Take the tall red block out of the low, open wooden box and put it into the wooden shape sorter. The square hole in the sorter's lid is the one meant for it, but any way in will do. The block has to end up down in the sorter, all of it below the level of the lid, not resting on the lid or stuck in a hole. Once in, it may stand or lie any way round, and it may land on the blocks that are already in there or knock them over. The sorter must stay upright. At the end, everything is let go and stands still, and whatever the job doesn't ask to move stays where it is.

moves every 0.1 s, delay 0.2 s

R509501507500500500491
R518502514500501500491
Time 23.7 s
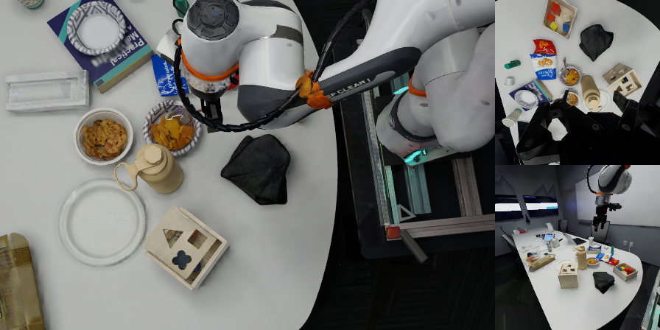C579 R479755332491600497518499402087e599652338

R529506523500502500485
R537508530500503500492
R541508532501503500494
R542511531501504501492
R542514530501505501492
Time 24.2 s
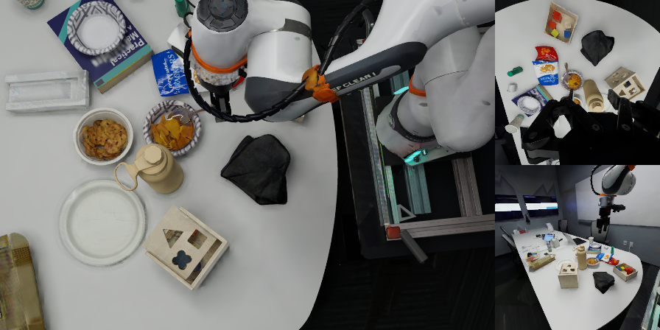C579 R485758337493600497515498401071e603652338

R542517529501505501493
R531512521501504501500
R529515520501504501492
R528518521501505501492
R532523525501506501493
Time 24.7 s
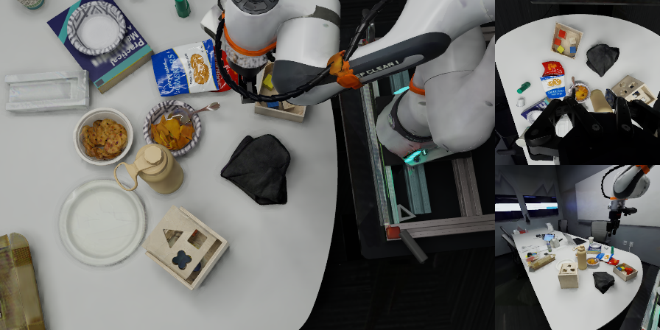C579 R499765347496600498507499400061e612654338

R525517520501505502500
R525518520501505502491
R526521520501505501491
R529526523501506501492
R523519518501505501500
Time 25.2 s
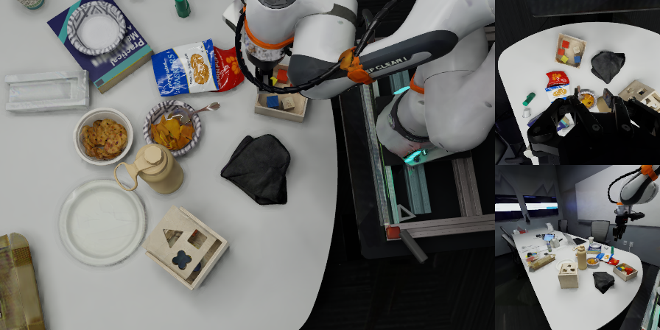C579 R507773354497600499501499400051e615655338

R523522517501505501492
R522524518501505501492
R525530521501506501492
R520523517501505500500
R519527516500506500500
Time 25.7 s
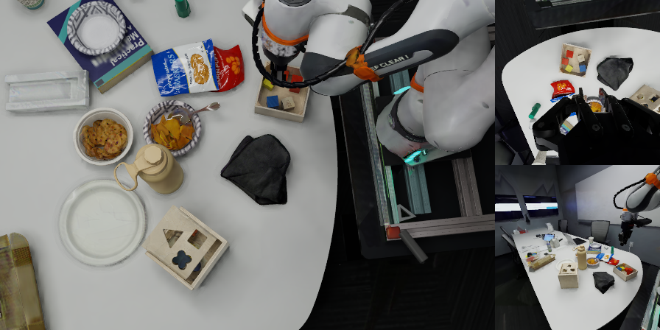C579 R515782360497600500495499400037e616655337

R518531517501506499500
R521537520501507499500
R517530516501505499500
R516532515501505499500
R515535515501506499500
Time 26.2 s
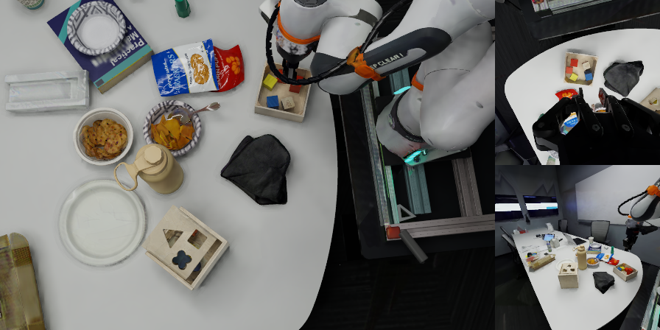C579 R522793365498600500488500401037e611654337

R517541517500507498500
R515532514500506498500
R513536514501504498500
R511539514501503498500
R511542513501503499500
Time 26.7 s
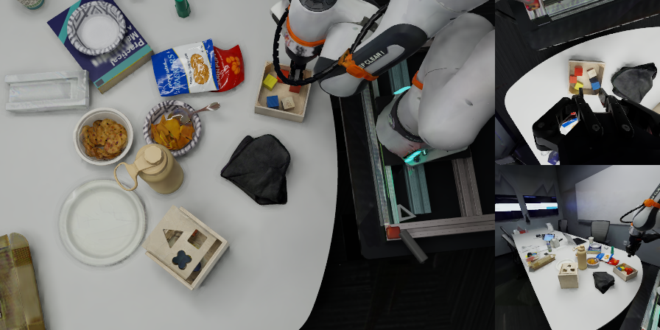C579 R528805369499600500481499402037e597652341

R510536509
R507531508
R504522507
R501521507
R498520507
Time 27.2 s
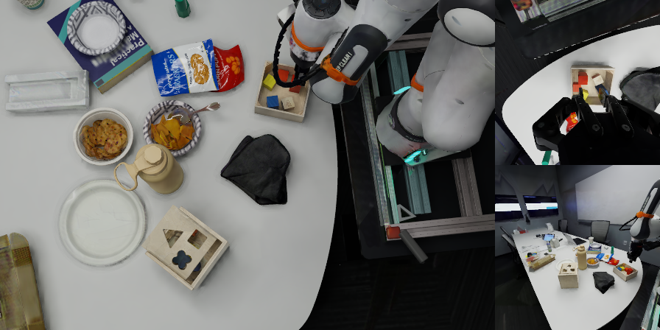C579 R532818371500600499476499403037e577654346

R497520506
R498520507
R498519507
R498516506
R497514505
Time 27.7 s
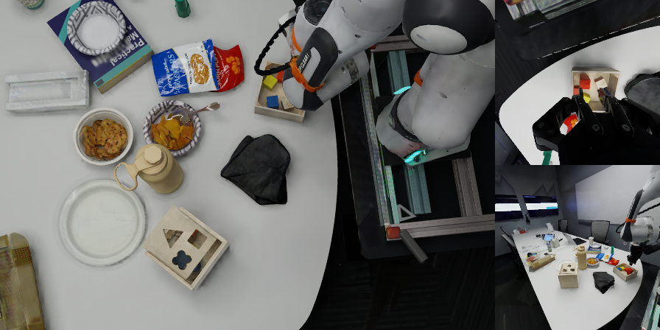C579 R532824372500600501477501403037e565657347

R497513505
R497512505e483511516
R497509504e487509511
R496506504
R494503503
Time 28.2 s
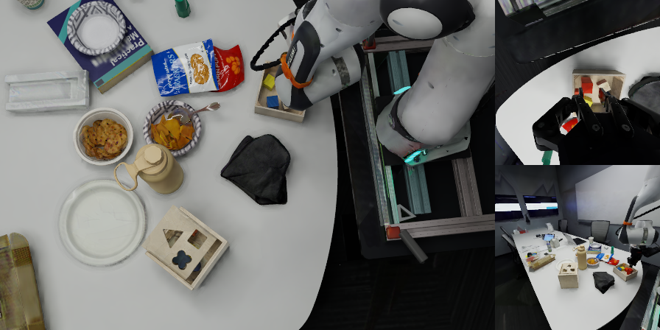C579 R533828372501600501477501403037e559661352

R496501504
R497500504
R497500504
R497500503
R498501503
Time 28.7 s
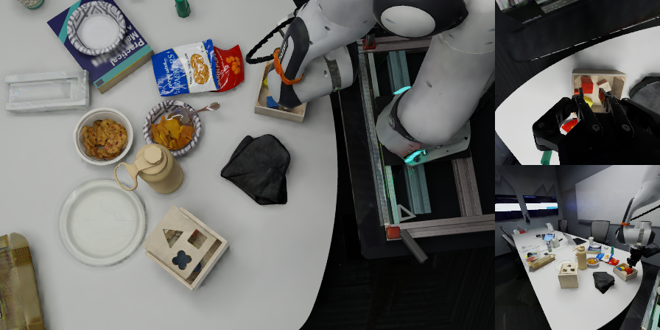C579 R532829373501600500478501402037e558662353

hold
hold
hold
hold
hold
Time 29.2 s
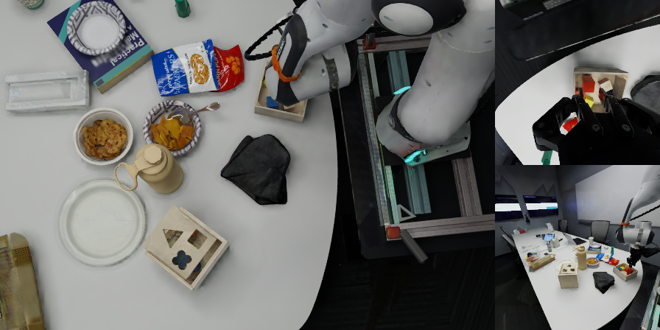C579 R532829373500600500478501402037e557662354

hold
R497507499
R495514498
R495521498
R497525499
R499524500
R499518500
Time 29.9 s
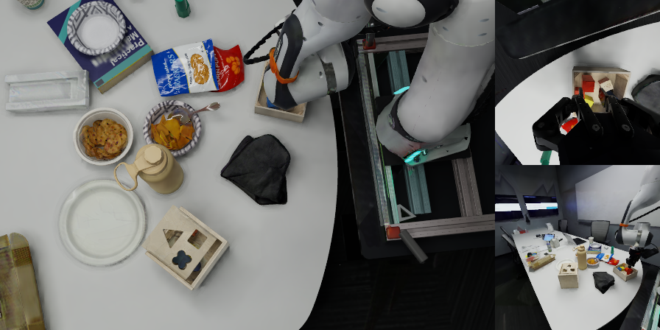C579 R531832373500600502478501403037e554665359

R498512499
R497506499
R497502499
R497500500
hold
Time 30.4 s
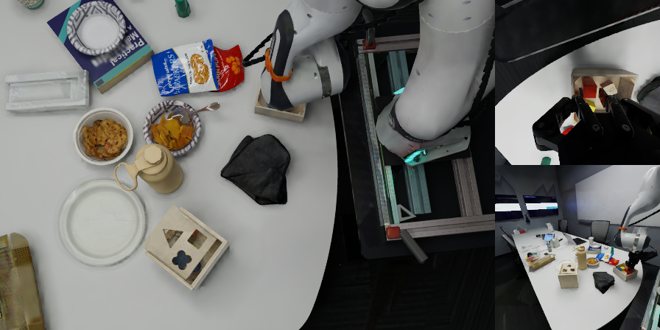C579 R531837373501600501477501403037e551670366

R499502500
R500505501
R501508500
R501511499
R501510498
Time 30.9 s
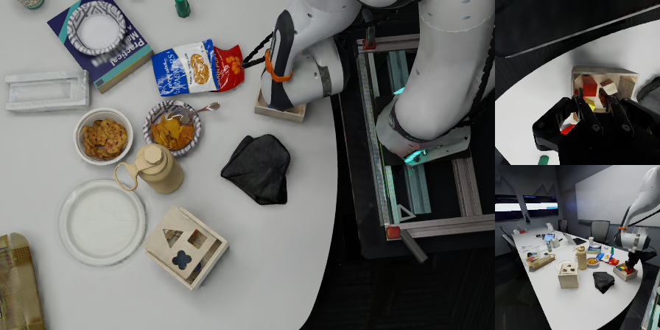C579 R530837373500600501479501402037e551671367

R500511498
R499511498
R499508498499502500463
R499506498499502500463
R499503498500502500465
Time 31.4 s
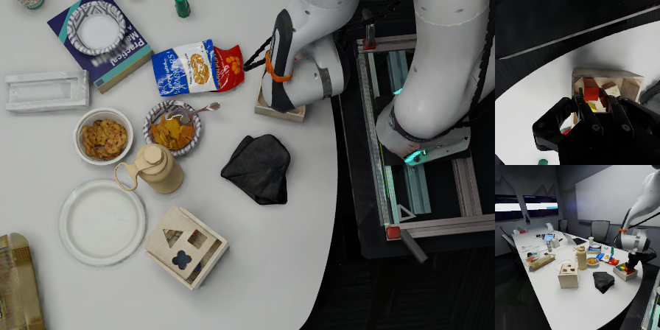C579 R531841373500600501479501402035e549674371

R499502499500502500471
R499502498500502500471
R499502498500502500471
R499502498
R499502498
R500502498
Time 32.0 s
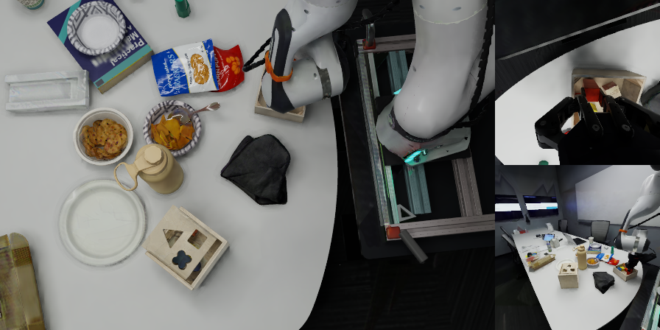C579 R530841373500600501478501402029e549675372

R500502498
R500502498
R500502498
R500502498
R500502498
R500502498
R500502498
R500502498
R500502498
R500502498
R500502498
R500502498
R500502498
R500502498
R501490497
R503479497
R505457495
R507436495
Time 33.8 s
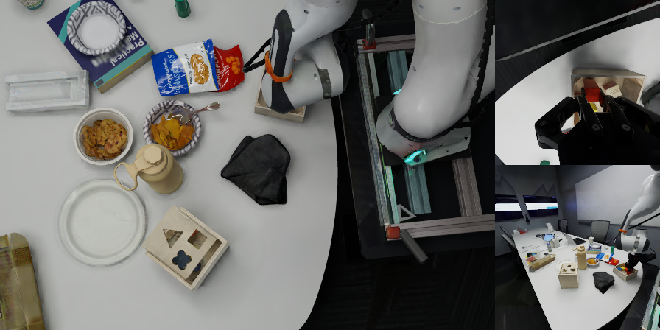C579 R530841373500600501477501403029e549674370

R503431498
R499433492e578440420
R501440480498501502490e588451448
R504434472497503502490e616456463
R501430464496506498490e627464468
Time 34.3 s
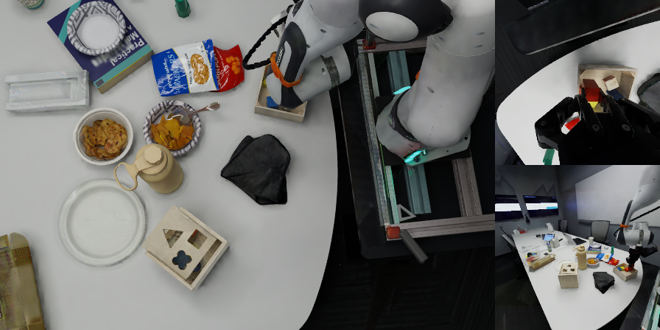C579 R528827375501600503479503402029e559662351

R505439469498506500490e616473482
R498432462500508501490e630482491
R493439454500508502490e617490498
R488448445498508503490e598497501
R485457442497507503490
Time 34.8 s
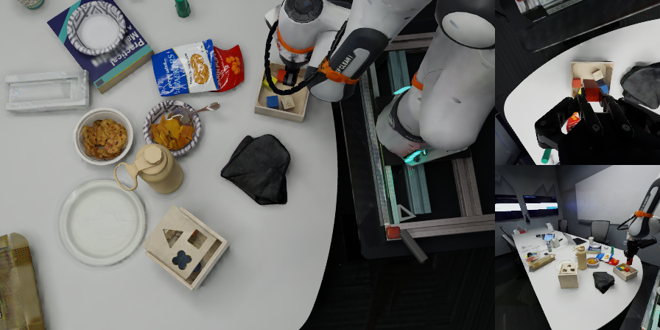C579 R526813370503600503475503403029e580653345

R493472457497505502490
R493479461497505501490
R491483460497505500490
R487482454497506499490
R491485463498504498490
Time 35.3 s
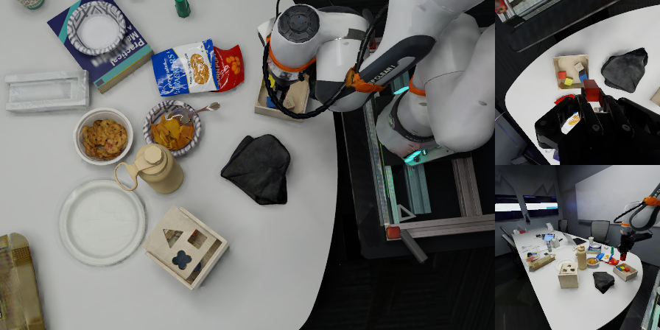C579 R518801354499600502467502406029e599652344

R488485464498504498490
R485486462498505498490
R482486457498506498490
R487489466498505497490
R486492465499505497490
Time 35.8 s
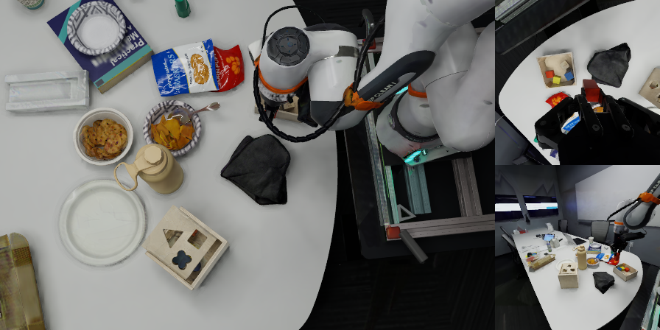C579 R512797343498600501462501408029e599652343

R485493464499505497490
R481493458499506497490
R487495466499504496490
R486496465499505496490
R484497463499505496490
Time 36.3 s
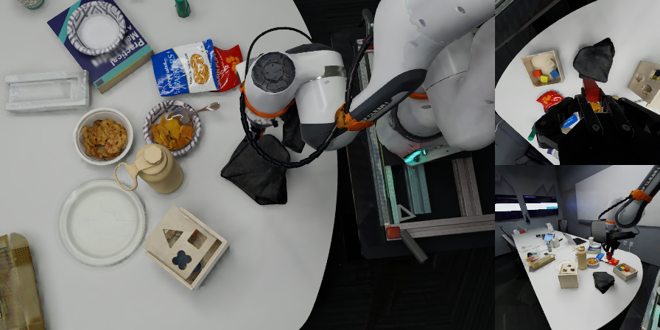C579 R504794329497600501456500410029e593652341

R481496458499506496490
R486497466499505496490
R485498465499505496490
R484498463499505496490
R481498458499506496490
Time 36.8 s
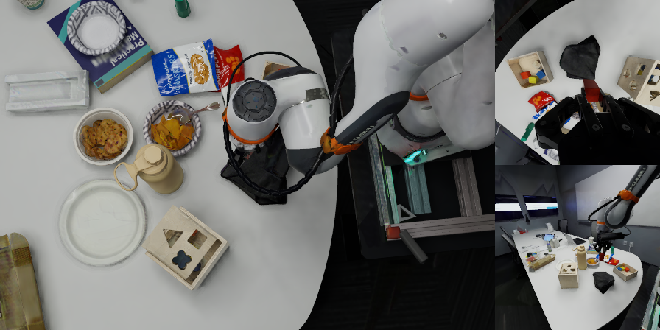C579 R497794317497600501451500413029e585652336

R487498466499505496490
R486499464499505496490
R485499463499505496490
R482499457499506496490
R487498466499505496490
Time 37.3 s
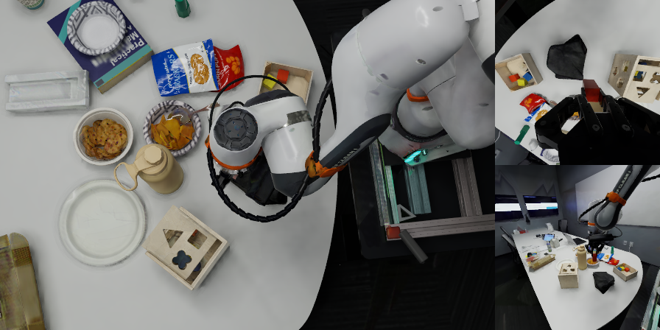C579 R490795306497600501447499415029e577653332

R486500464499504496490
R484500463499505496490
R481500458499505496490
R487499466499504496490
R486501464500503496490
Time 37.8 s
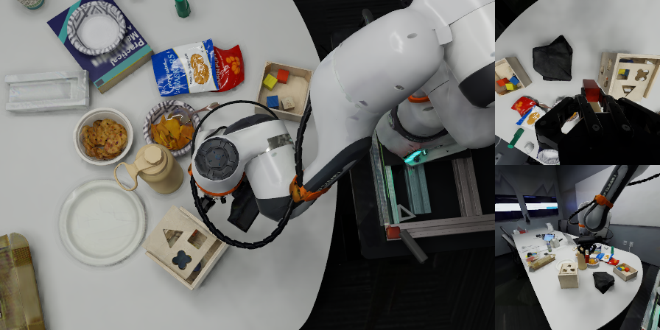C579 R482796294497600500442499418029e569656327

R485503462500502496490
R484503460500502497490
R487502466500501497490
R490504471500501496490
R492504476500501496490
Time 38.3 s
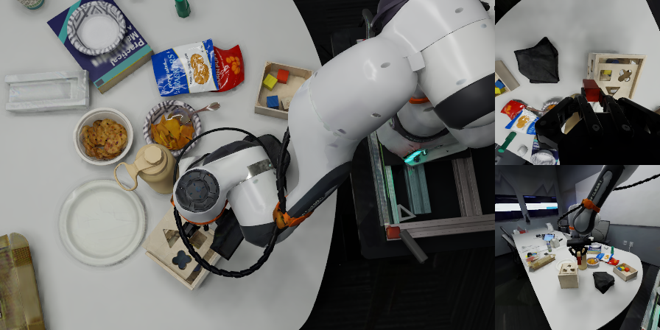C579 R475798282498600500440499420029e561660321

R493504479500501496490
R495503480500501497490
R498501482500501497490
R499500484500501497490
R500498486500500497490
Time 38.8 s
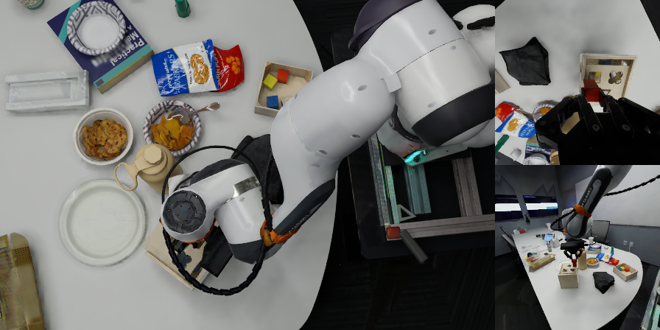C579 R470802275498600500440499420029e555664316

R500497487500500497490
R501497487500500497490
R501497488500501497490
R503495490500501497490
R504494492500501497490
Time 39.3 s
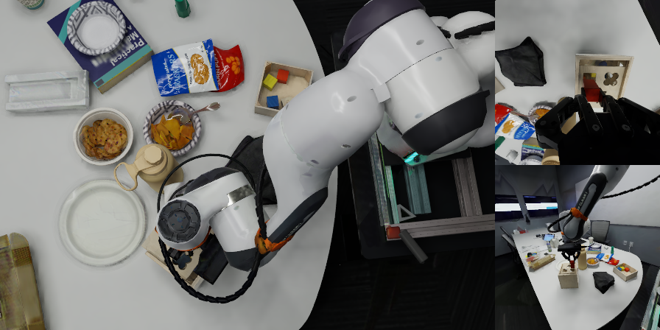C579 R468804272498600500440499420029e552666314

R506493493500500497490
R506492494500500497490
R507492494500500497490
R507491495500500497490
R506492495
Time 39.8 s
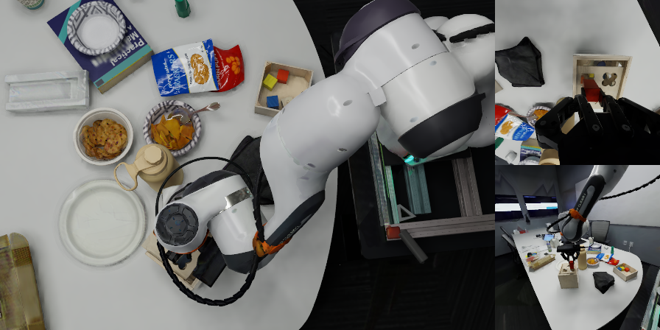C579 R467805271498600501440499420029e551667314

R505493497
R503494500
R503496502
R502497502
R502498502
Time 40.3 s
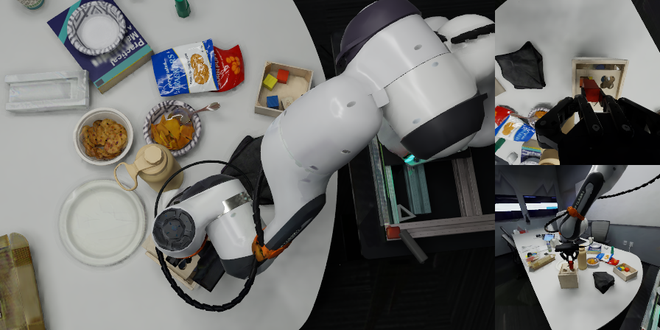C579 R469803269501600501440501420029e552667313

R502500503
R502500503
R502501503
R501501502
R501500502
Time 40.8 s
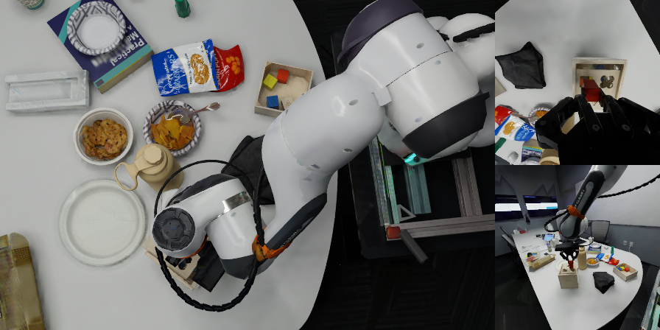C579 R469803269501600500439501420029e552666313

hold
hold
hold
hold
hold
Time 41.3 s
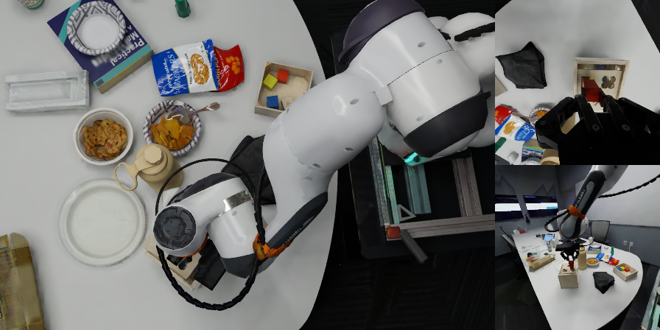C579 R469803270501600501440501420029e552666314

hold
R498505499
R497508499500498500490
R496510499
R496513498500498500490
R495515498
R494517498500498501490
R494517498
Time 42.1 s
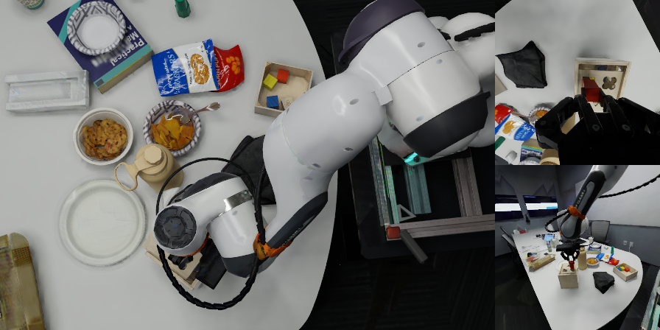C579 R470803270502600501441502419029e552666314

R494514498
R494511498
R494509498
R494507498
R495506498
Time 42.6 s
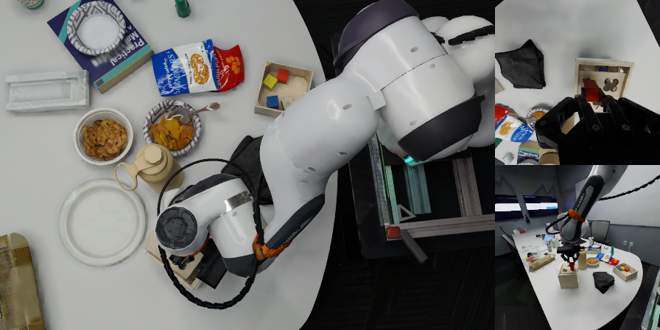C579 R470806270501600501442501418029e551667313

R495505499
R495502499
R496500499
R497499499
hold
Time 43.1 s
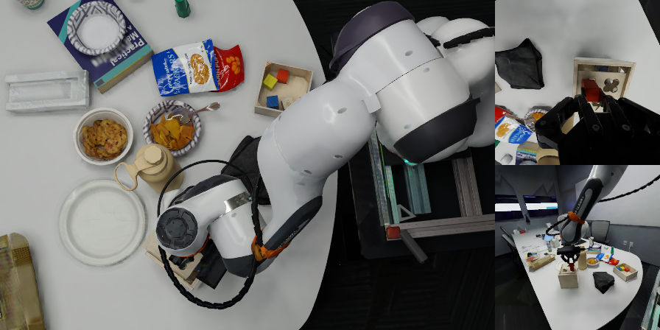C579 R469808269501600500442501418029e550668312

hold
hold
hold
hold
R502498501
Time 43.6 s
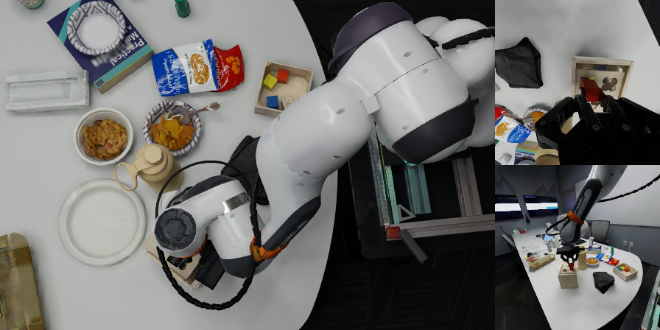C579 R468808269500600500443501418029e549668312

R502497501
R503497501
R503497501
R503497501
R503497501
R503497501
R503497501
R503497501
R502497501
R502497501
R502497500
R501498500
hold
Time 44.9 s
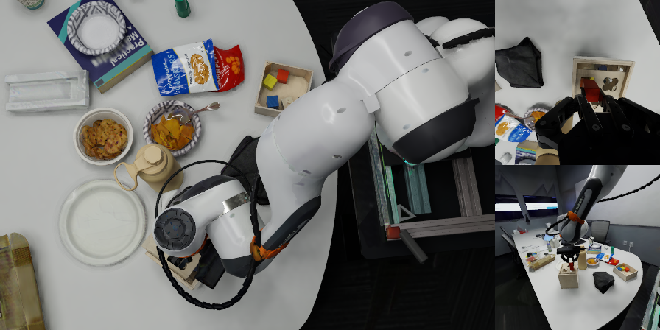C579 R468808270501600501443501418029e549668312

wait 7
R501502500
R501503500
R500505500
R500506500
R499511499
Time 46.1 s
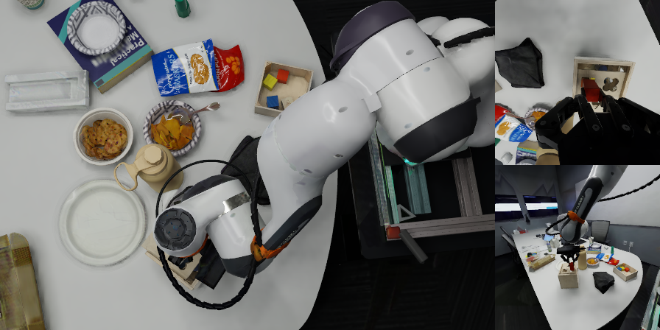C579 R469807270501600501443501418029e550668312

R498514499
R496516498
R495514497
R494515497
R494517497
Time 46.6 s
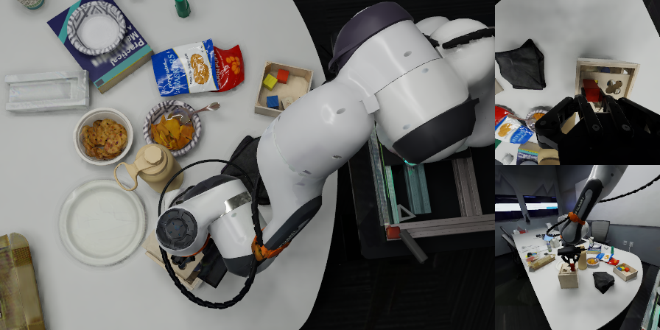C579 R470809270502600502443503418029e549668312

R494520497
R494523497
R494524496
R494524496
R494524496
R494524496
R494524496
R494523496
R495523496
R495523496
R495523496
R495523496
R495524496
R495523496
R495523496
R495523496
R500500500500500500490
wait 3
R500498500
R500496500
R498496499500501501490
R496496498
R495497497
R495499497
R495499497
R495499497
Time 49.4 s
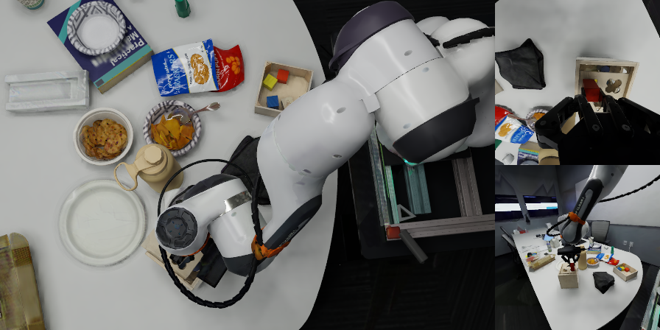C579 R470809271501600501442502419029e549668312

R495499497
R495499497
R495499497
R495499497
R496500498
R498501498
R499502499
R500503499
R500503500
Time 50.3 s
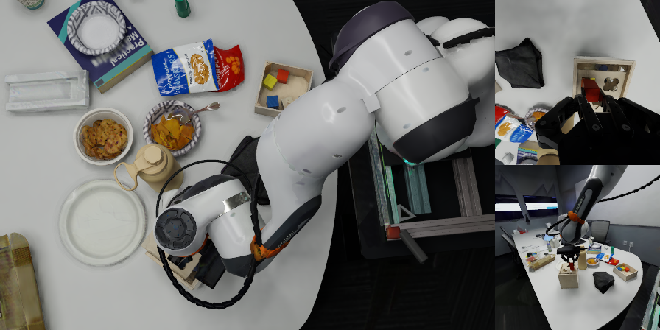C579 R469808270501600501442501419029e549668312

R499503500
R499502501
R499501501
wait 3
R499500501
R498500501
R498501500
R499502500
R500503500
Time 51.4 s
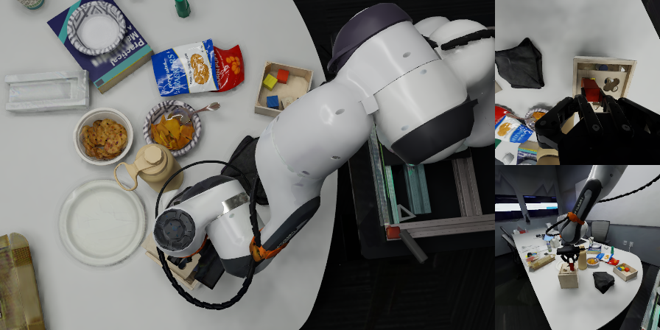C579 R468808270501600502442502419029e549669312

R500504500
R500504500
R499504499
R499504499
R498505499
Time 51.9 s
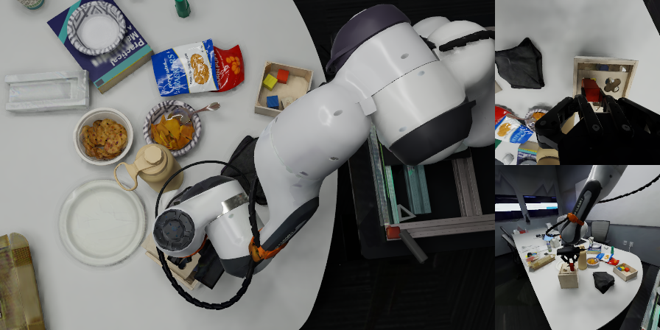C579 R468809270501600502442502419029e548669312

R498507499
R498509499
R498510499
R497511499
R497510499
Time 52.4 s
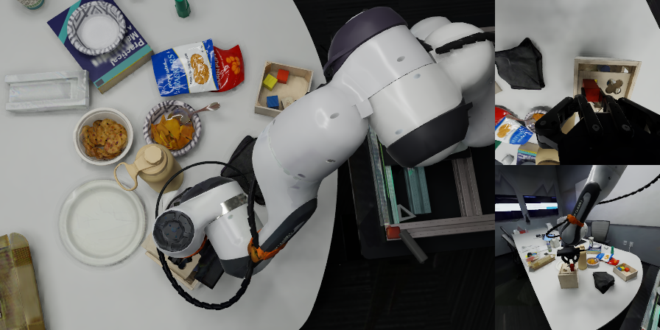C579 R469811270502600502442503419029e548670311

R497511498
R497511498
R497510498
R497507498498500502490
R497505498498500502490
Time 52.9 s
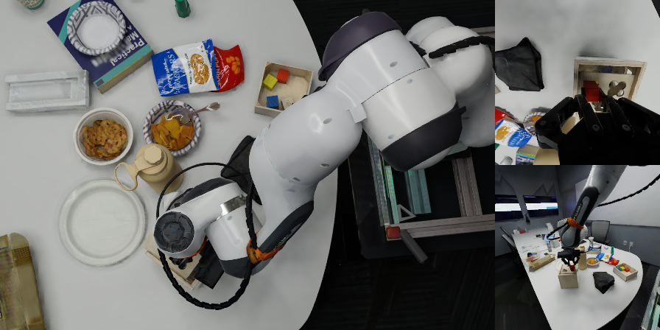C579 R469814270503600503442504419029e546671310

R496502498498500502490
R496501498498500502490
R496501498498500502490
R497501498
R498501499
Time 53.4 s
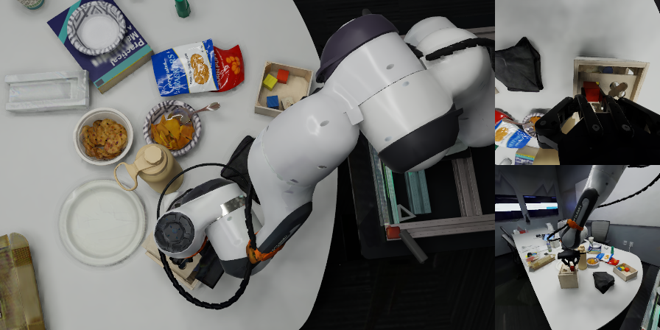C579 R469816270502600503442503419029e545672310

hold
hold
hold
R502500501
R502500501
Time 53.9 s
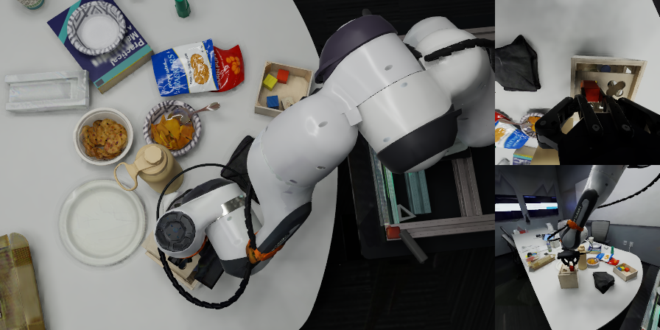C579 R467816270501600502442502419029e545672310

R502500500
R502500500
R502499499
R502499499
R502499499
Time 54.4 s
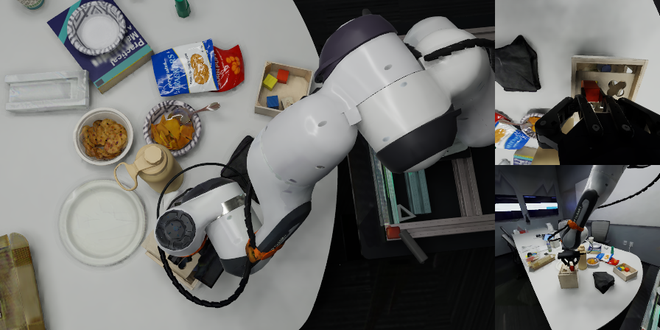C579 R467816270501600501441501419029e545672310

R502499499500500500514
R502499499500500500508
R501498499500500500508
hold
hold
